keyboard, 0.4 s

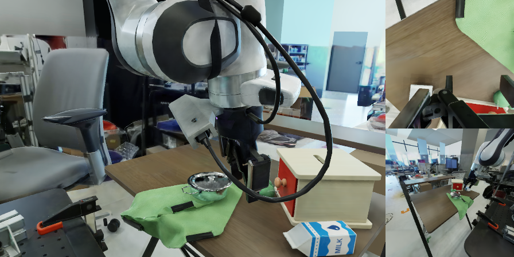R 94 220 418, 14 97 18, -27 -13 95, 62. Camera 309, 0 26 97, 100 0 0

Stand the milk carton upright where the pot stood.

> d34 f4 s28 i3 e6 l6
